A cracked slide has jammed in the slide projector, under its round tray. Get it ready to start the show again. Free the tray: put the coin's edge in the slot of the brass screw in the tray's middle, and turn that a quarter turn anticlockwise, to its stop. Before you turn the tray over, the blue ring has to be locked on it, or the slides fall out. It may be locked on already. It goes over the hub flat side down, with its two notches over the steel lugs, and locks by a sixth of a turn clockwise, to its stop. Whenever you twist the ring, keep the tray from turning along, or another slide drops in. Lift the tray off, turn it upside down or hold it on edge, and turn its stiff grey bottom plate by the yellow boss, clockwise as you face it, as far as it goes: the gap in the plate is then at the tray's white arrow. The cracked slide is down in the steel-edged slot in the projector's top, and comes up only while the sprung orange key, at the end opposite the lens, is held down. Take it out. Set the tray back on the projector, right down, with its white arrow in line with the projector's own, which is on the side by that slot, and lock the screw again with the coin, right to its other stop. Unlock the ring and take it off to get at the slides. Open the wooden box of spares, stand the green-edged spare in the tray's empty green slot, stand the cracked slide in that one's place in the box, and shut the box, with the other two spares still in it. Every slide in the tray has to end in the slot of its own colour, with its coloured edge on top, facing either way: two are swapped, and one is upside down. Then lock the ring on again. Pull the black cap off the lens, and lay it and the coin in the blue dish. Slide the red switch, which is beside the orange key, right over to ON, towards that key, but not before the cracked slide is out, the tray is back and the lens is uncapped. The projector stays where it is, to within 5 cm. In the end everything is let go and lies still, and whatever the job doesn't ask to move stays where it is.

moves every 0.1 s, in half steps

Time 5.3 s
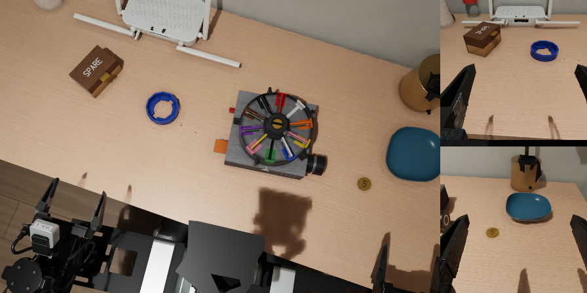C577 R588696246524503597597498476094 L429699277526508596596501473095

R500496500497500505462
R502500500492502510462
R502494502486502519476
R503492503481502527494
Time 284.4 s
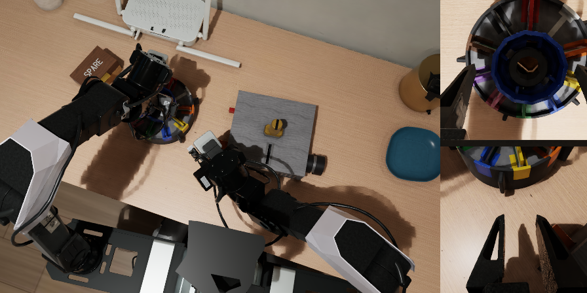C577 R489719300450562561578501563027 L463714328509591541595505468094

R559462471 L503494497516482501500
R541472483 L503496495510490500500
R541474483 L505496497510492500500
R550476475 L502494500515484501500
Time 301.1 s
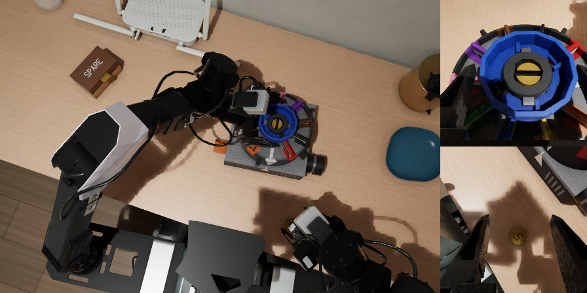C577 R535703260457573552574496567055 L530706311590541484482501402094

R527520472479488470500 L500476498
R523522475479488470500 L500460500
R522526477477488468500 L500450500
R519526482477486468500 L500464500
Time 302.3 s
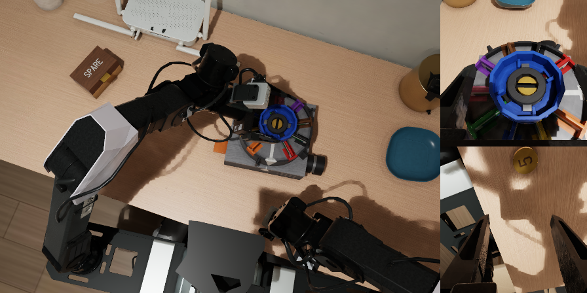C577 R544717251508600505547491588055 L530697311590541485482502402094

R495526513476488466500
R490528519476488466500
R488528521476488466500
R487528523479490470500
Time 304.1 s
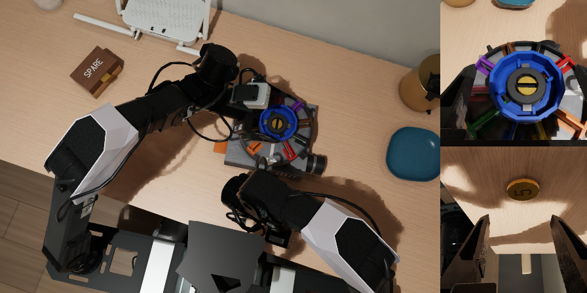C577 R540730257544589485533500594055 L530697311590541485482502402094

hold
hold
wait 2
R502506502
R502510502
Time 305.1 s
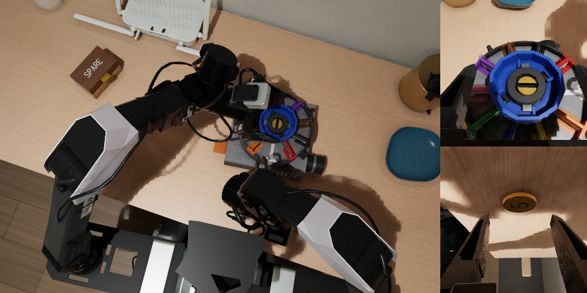C577 R541733258544589485533500594056 L530697311590541485482502402094

R500516500
R502518500
R504512499
R502512500
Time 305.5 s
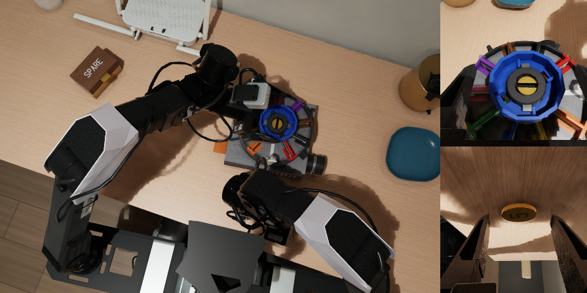C577 R541736258544589485533500594056 L530697311590541485482502402094

R500514500
R502512500
R502506498
R502506500
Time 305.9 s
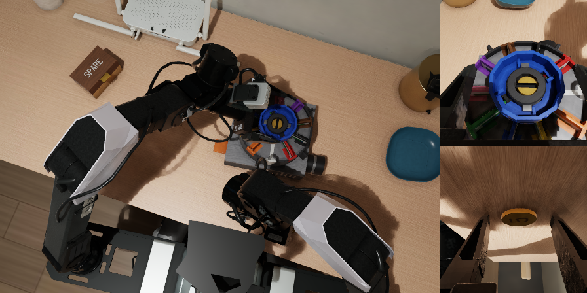C577 R541737258544589485533500595056 L530697311590541485482502402094

R502506500
R500506500
R500506500
R500506500
R500506500
R500506500
R500506500
R500504500
R500506500
R500506500
R500504500
R500506500500500500465
R500506500500500500465
R498506500500500500478
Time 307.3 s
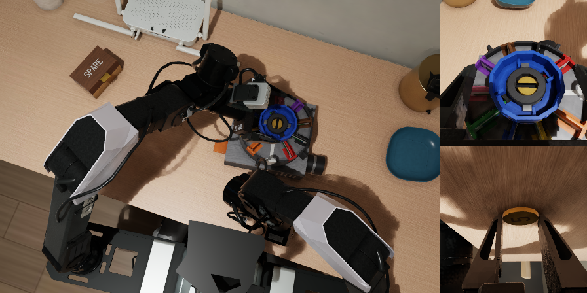C577 R541737258544589485533500595031 L530697311590541485482502402094

R497502503500500500490
R497502503500500502490
R498502500500500500490
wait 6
R498492500 L485496505
R498482500 L470492511
R499464504501500504490 L447486520
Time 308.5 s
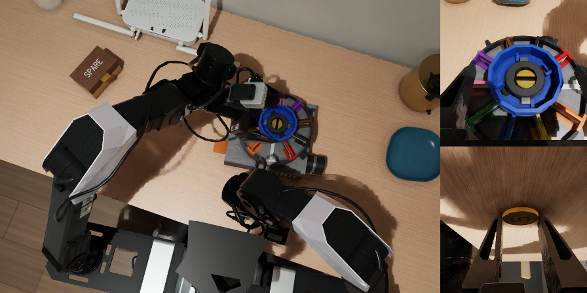C577 R541737259544589485532500595031 L527698311590541483481501402094

R500446508502500508490 L433482529
R498442509504500509490 L431482531
R497440515506500517490 L431490531
R496440521507498521490 L427498530
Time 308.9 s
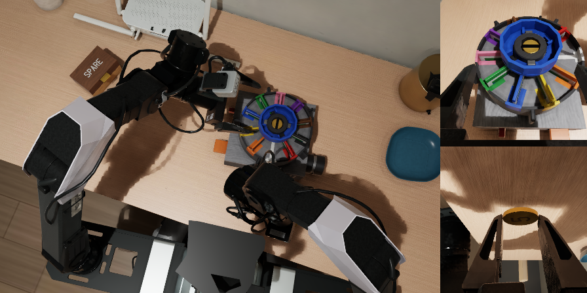C577 R539728262537592487531500595031 L515696316590541483481502402094

R497436525507500523490 L423502533
R499452515506500517490 L448500524
R498452519506500519490 L450506523
R495444526507500525490 L442514523
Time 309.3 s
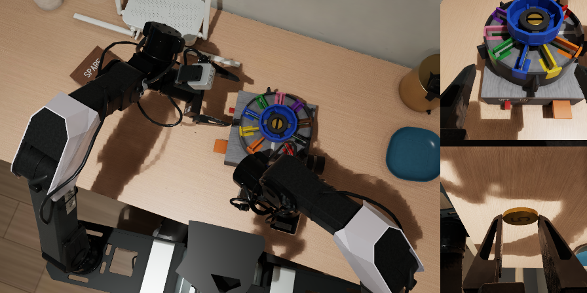C577 R538721265527596490530501595031 L506697320590541484481502402094

R496442529510502527490 L436520528
R495436534511500530490 L461512521
R494434538510498537490 L485504507
R500450527509502525490 L498500500
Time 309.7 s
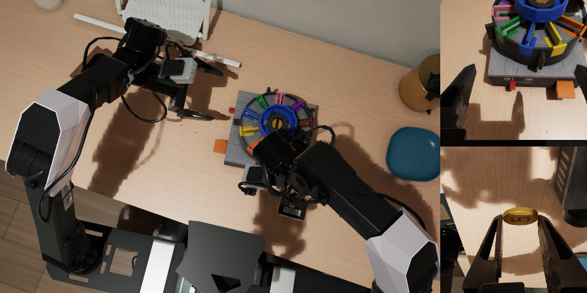C577 R536710274504600497529502596031 L497699323590541485483502401094

R500450527509502525490
R491446533509498533490
R494444546512500538490
R494442546515500540490
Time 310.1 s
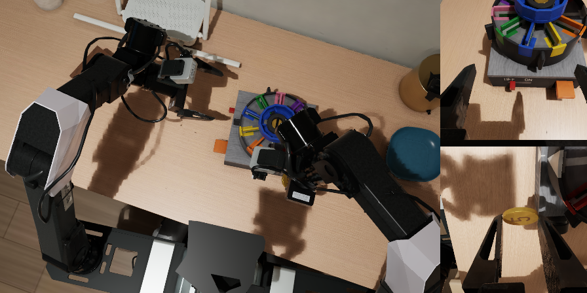C577 R533702281482598501526504596031 L497699323590541485483502402094

R493448544515502540490
R493454544513500540490
R495460544513500540490
R495466544512502538490
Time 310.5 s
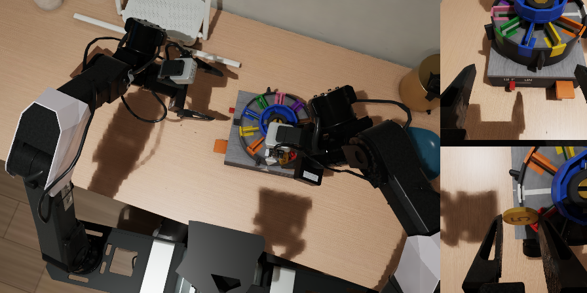C577 R530696290458590508525503597031 L497699323590541485483502402094

R495472542512500538490
R494476540512498538490
R494484540512500536490
R494490540510500537490
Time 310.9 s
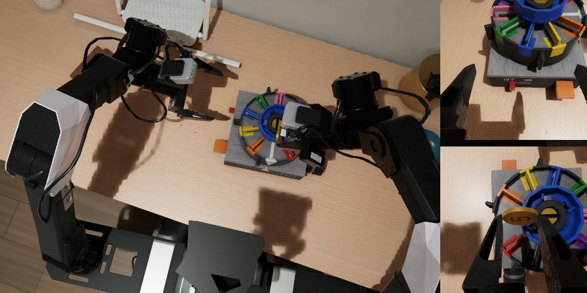C577 R527692301432571515523501597031 L497699323590541485483502402094

R494496538510498537490
R495502536509500533490
R498506521504500520490
R501508512503498516490
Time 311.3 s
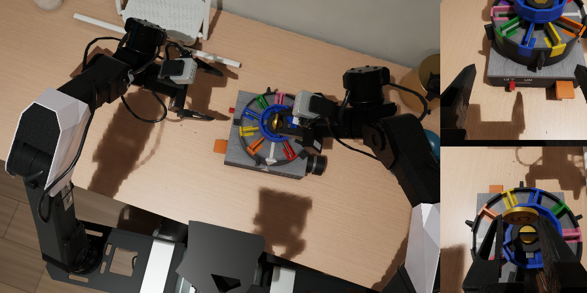C577 R526693308419556518521499598031 L497699323590541485483502402094

R498506511503498516490
R502508510503500514490
R501506504500500510490
R504506499
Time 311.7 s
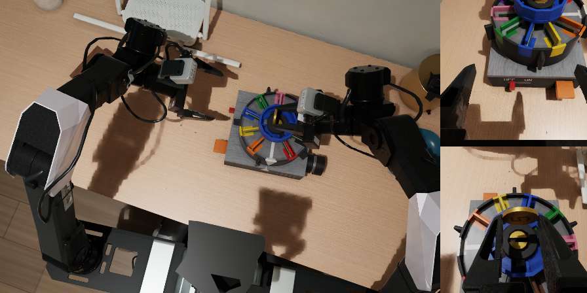C577 R526695311415549519521499598031 L497699323590541485483502402094

R503504495
R505506495500500502490
R505508495
R505504495
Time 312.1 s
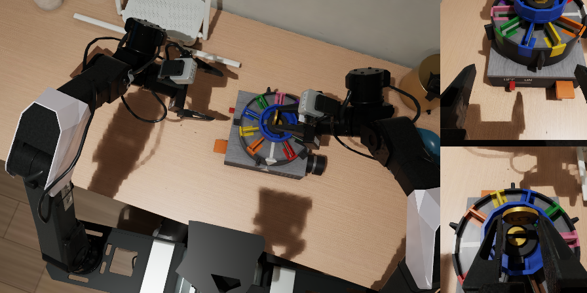C577 R526697311414548519521499598031 L497699323590541485483502402094

R501496494
R501490494
R501490494
R501490494
R500492492
R499492496
R499492496
R499494496
